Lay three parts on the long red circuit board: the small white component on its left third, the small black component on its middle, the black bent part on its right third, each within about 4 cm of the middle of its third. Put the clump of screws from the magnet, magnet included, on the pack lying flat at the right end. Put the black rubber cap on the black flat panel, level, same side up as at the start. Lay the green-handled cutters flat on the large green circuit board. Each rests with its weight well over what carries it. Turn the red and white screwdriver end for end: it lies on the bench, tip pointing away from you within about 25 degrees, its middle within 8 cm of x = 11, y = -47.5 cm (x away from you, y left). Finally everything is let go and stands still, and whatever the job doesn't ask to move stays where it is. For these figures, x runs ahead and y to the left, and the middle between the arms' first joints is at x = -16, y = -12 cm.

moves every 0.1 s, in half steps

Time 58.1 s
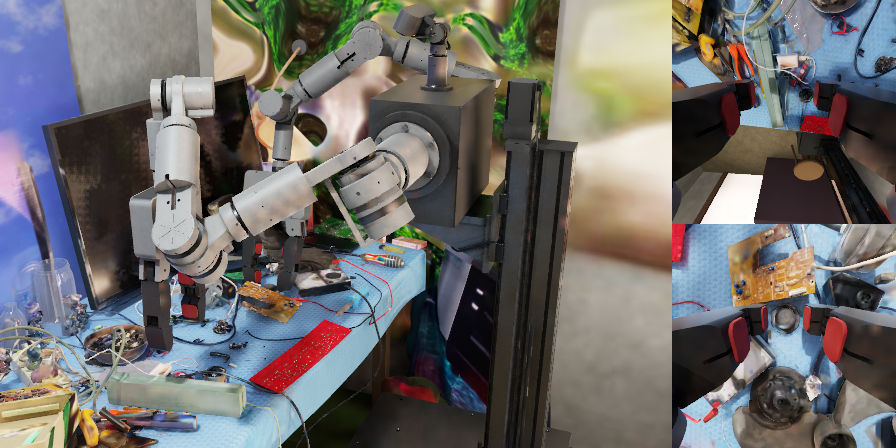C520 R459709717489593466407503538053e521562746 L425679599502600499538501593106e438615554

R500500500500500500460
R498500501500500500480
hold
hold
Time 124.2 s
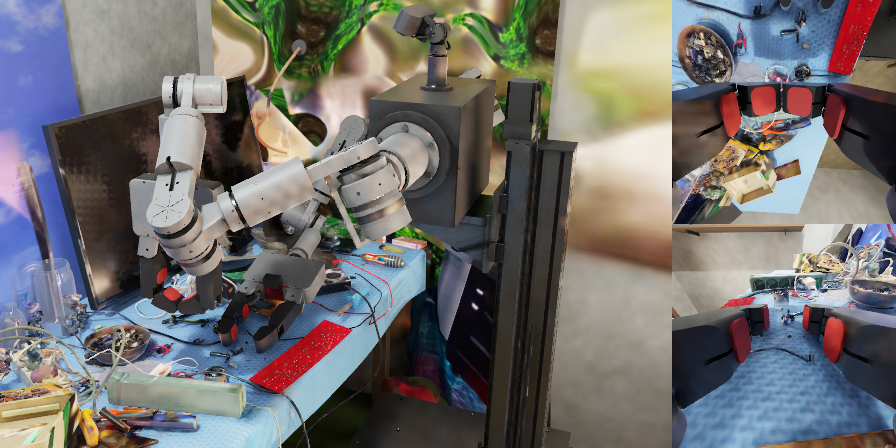C520 R450711646463527411408500538069e515621766 L427679608500600500592500462000e436607554

hold
hold
R500502500500500500520
hold
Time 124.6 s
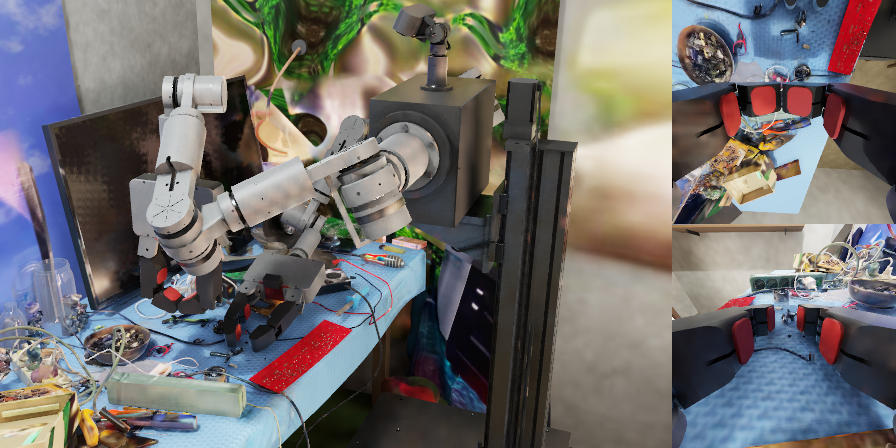C520 R450711646463527411408500538058e515622766 L427679608500600500592500462000e436607554

R500500500500500500514
hold
R500496500
R500494500500500500510
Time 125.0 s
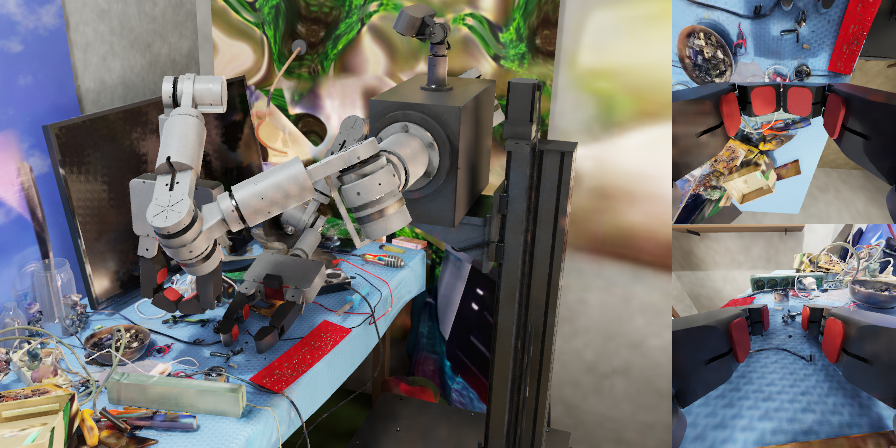C520 R450711646463527411408500538055e515622766 L427679608500600500592500462000e436607554

R495494498
R493496494500500500515
R494498491
R497498493
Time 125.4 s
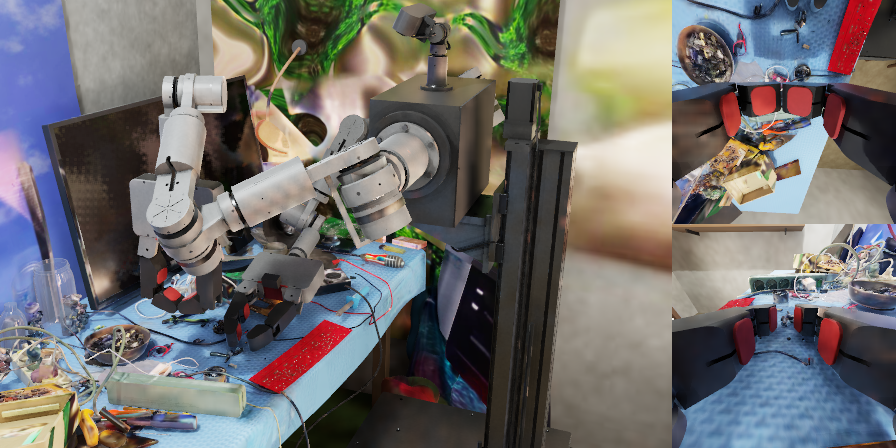C520 R449710645463527411408500538054e515621766 L427679608500600500592500462000e436607554

R496498495500500500516
R496500495
R495500493500500500506
R495500493500500500521
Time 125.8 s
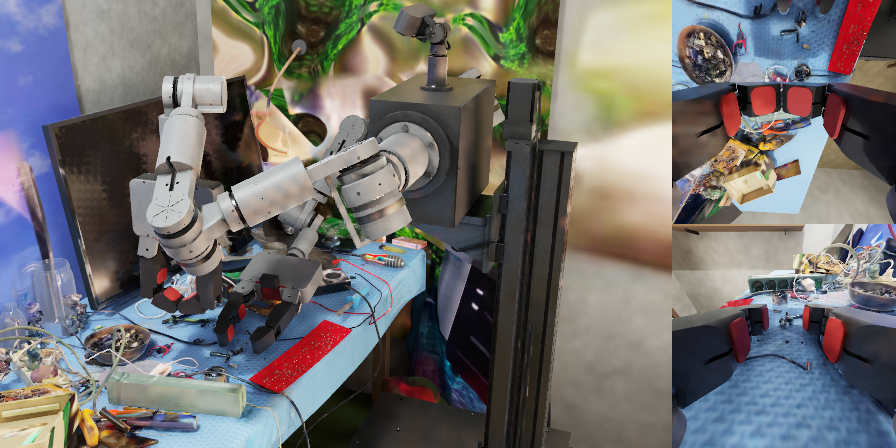C520 R448710644463527411408499538063e515621765 L427679608500600500592500462000e436607554

R498500494
R498500496500500500508
R497498497500500500517
R497500497
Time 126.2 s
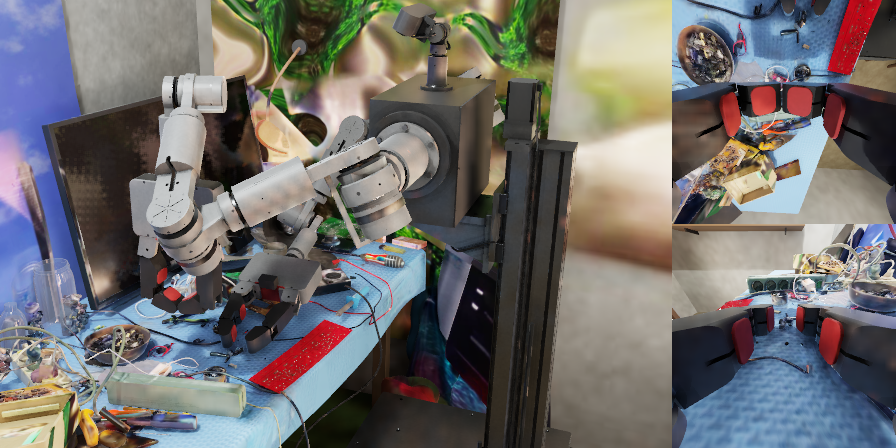C520 R447710643463527411408499538056e515621764 L427679608500600500592500462000e436607554

R498502496499500498514e503508507
R498502496499502498507e503508507
R497504499
R495502498500500500517
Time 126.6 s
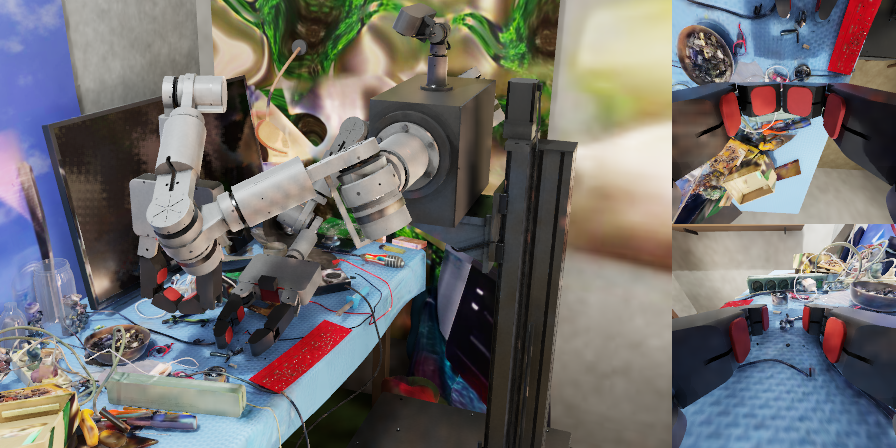C520 R447710642463527411408500538069e515622764 L427679608500600500592500462000e436607554

R497502497
R499504498
R501504497500500500516
R500504500
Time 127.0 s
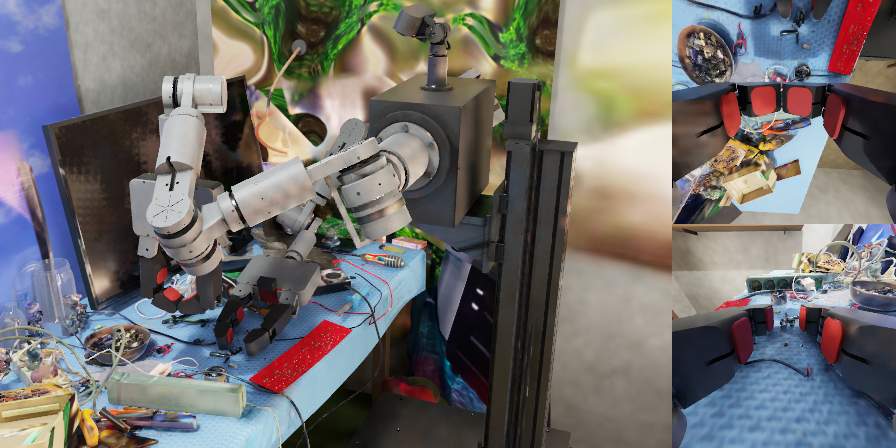C520 R447711642463527411408500539061e515623763 L427679608500600500592500462000e436607554

R498502501500500500508
hold
hold
R500502500500500500507
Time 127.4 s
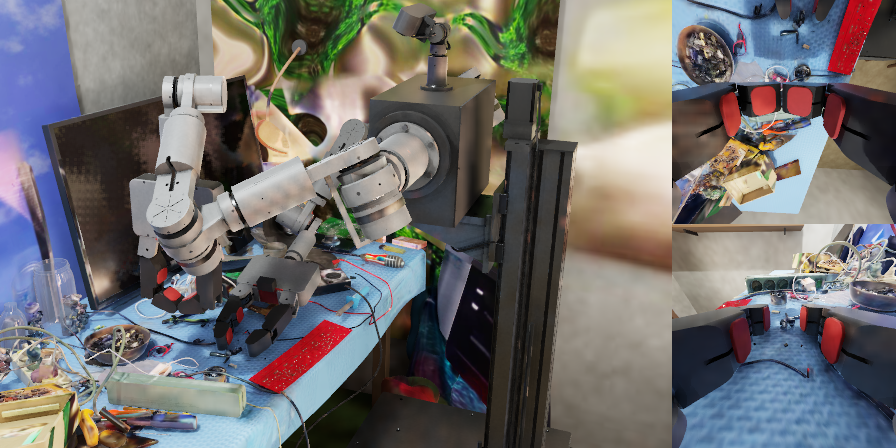C520 R447711642463527411408500539062e515623763 L427679608500600500592500462000e436607554

hold
R501502502500500500509
hold
R500500500500500500514
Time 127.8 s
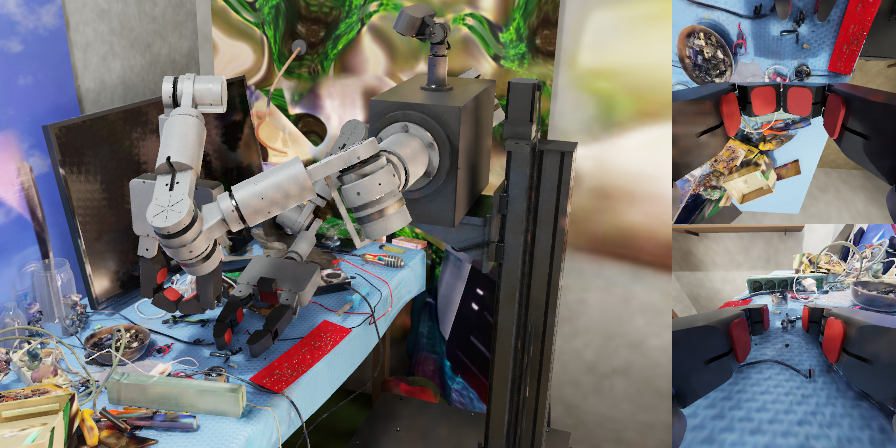C520 R447711642463527411408500538060e515624763 L427679608500600500592500462000e436607554

hold
R500502500500500500509
R500500500500500500507
hold
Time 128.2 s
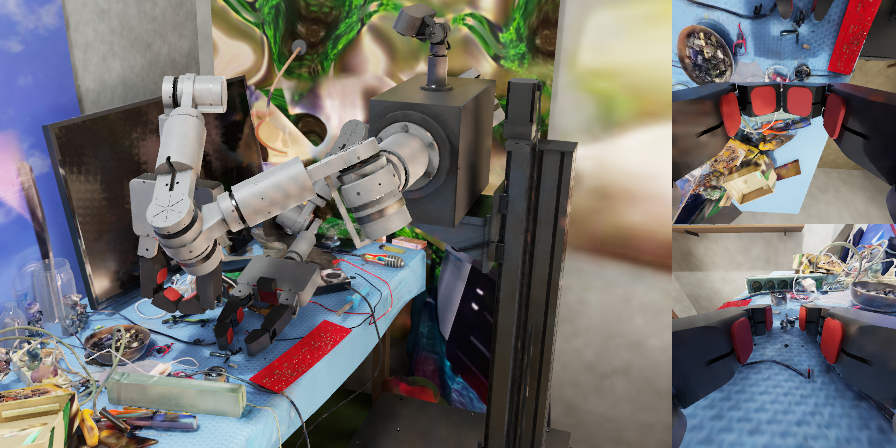C520 R447711641463526411408500538063e515624763 L427679608500600500592500462000e436607554

R503500501502500499511
R499506503
R498500501500500500507
R500498500500500500512e503510503
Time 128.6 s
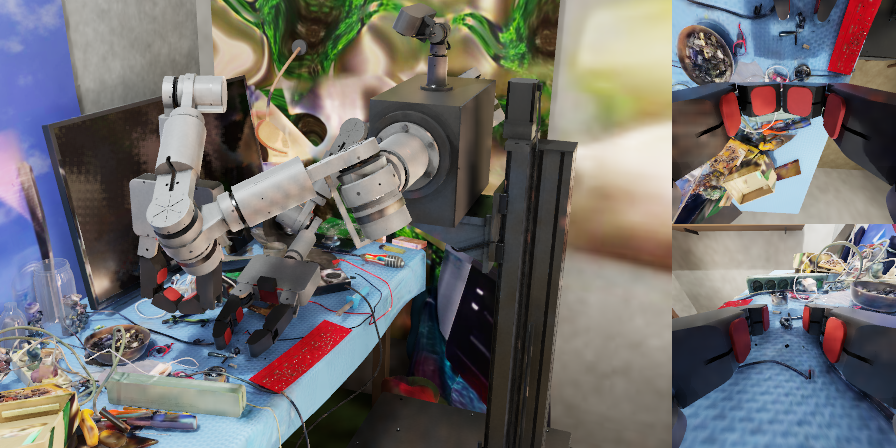C520 R447711642463527411408500538058e515623763 L427679608500600500592500462000e436607554

hold
R500500500500500500515
R500500500500500500511
hold
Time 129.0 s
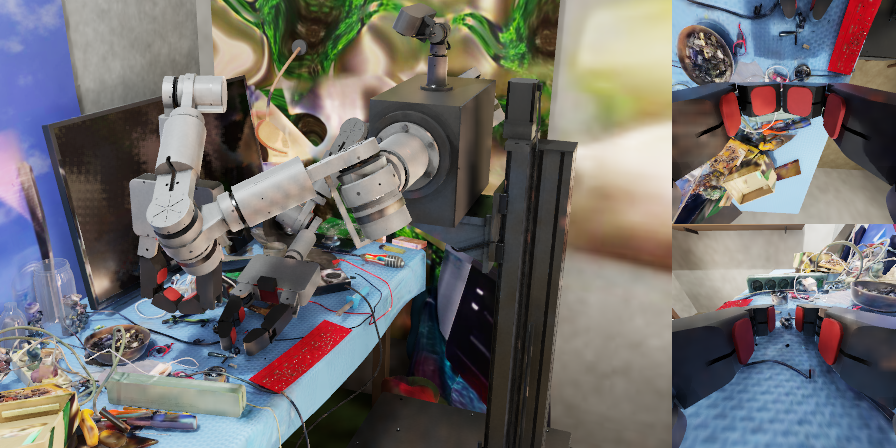C520 R447711642463528411408500538057e515623764 L427679608500600500592500462000e436607554

R500500500500500500516
hold
hold
R500500500500500500515
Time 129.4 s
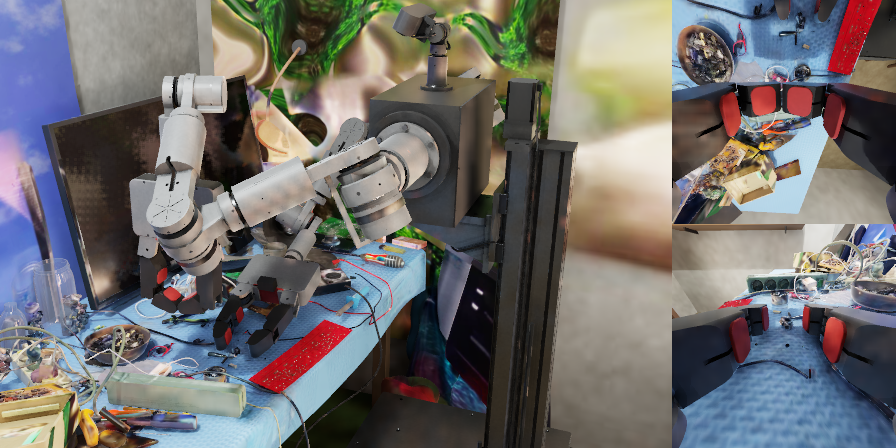C520 R447711642463528411408500538066e515623764 L427679608500600500592500462000e436607554

hold
R500498500498500501508
R500500500498500501519
hold
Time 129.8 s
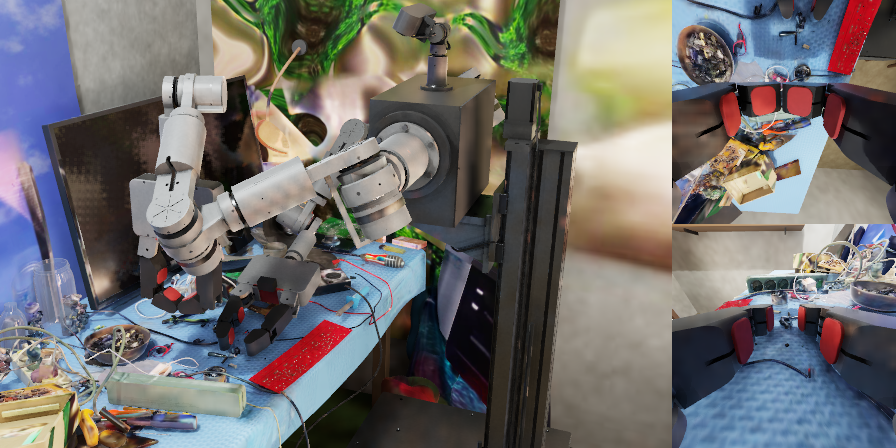C520 R447711642463527411408500538057e515624764 L427679608500600500592500462000e436607554

R500500500500500500510
R500500500500500500509
hold
R500500500500500500517
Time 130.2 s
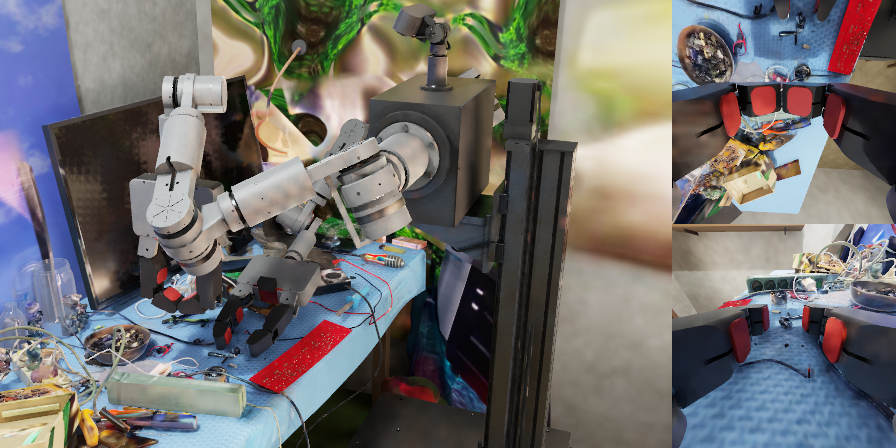C520 R447711642463527411408500538068e516624764 L427679608500600500592500462000e436607554

hold
hold
R500498500500500500515
hold
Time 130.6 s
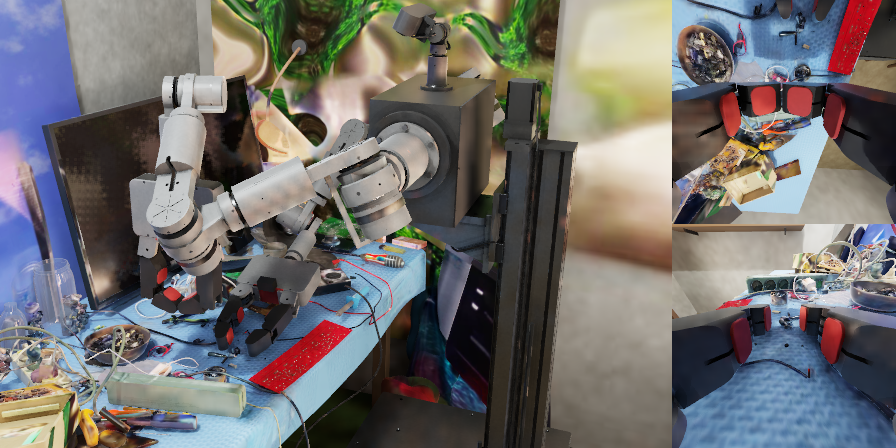C520 R447711642463527411408500538055e516624764 L427679608500600500592500462000e436607554

R500500500500500500507
R500500500500500500518
hold
R500500500500500500511
